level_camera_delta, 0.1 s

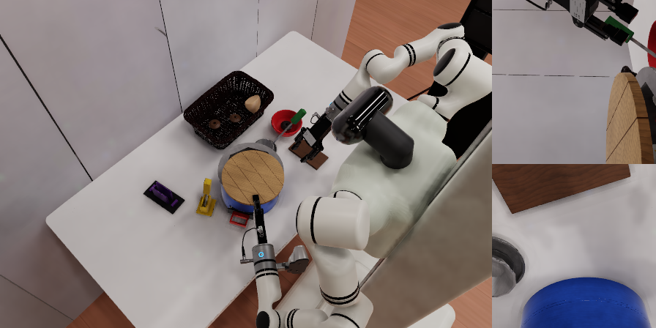R 161 1043 687, -53 80 -29, 47 0 -88, 46. L 25 1033 525, -12 1 99, 0 100 -1, 8. Camera 1202, 0 85 53, 100 0 0

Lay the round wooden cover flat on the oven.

R500500500500500500499 L502501498500500499492
